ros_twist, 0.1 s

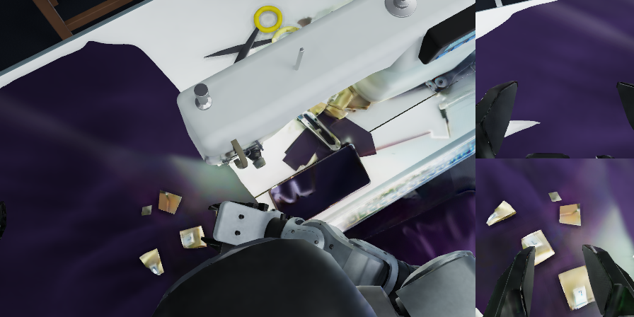R 184 6 64, 55 62 -56, 75 -67 0, 39. L 347 294 107, 74 -28 -61, -33 -94 4, 82. Camera 108 4 723, 21 -11 -97, -47 -88 0

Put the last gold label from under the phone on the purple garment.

right_twist: {linear: {x: 0.000, y: 0.000, z: 0.000}, angular: {x: 0.00, y: 0.00, z: 0.00}}
right_gripper: {position: 0.040}
left_twist: {linear: {x: 0.000, y: 0.000, z: 0.000}, angular: {x: 0.00, y: 0.00, z: 0.00}}
left_gripper: {position: 0.082}
